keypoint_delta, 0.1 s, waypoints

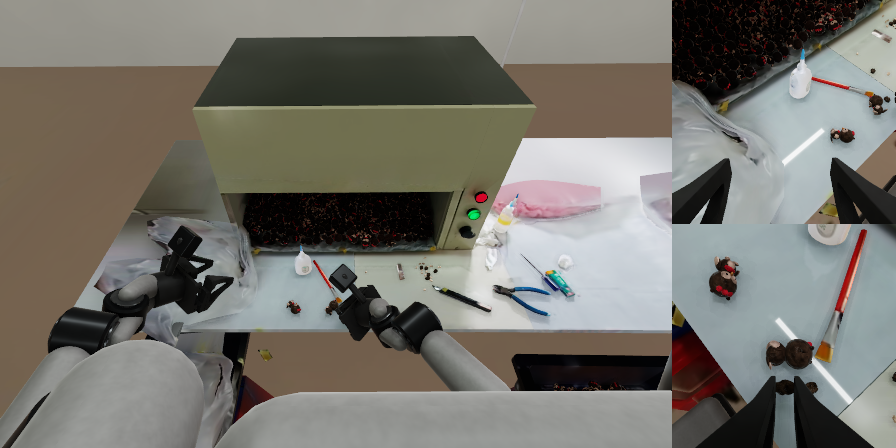R 9 676 380, -54 71 45, 65 1 76, 11. L -239 544 389, 53 53 66, 77 1 -64, 63. Base. Camera 717, 0 72 69, 100 1 0

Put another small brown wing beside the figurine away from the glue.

R498508497506501507497501496 L501500499502501500494498505 B500500500
